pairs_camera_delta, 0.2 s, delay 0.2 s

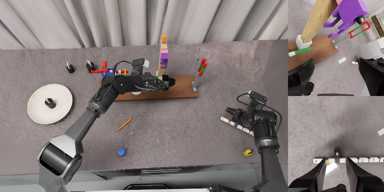R 398 91 827, 20 10 97, 87 45 -22, 37. L 71 -49 777, 71 -7 70, 70 7 -71, 89. Camera 852, 0 -45 -89

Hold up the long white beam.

R: position x=+0 y=+9 z=+7 rotation rx=-2.2 ry=-0.4 rz=+0.2 grip=+1 | L: position x=+0 y=+0 z=+0 rotation rx=+0.0 ry=+0.0 rz=-0.1 grip=+1
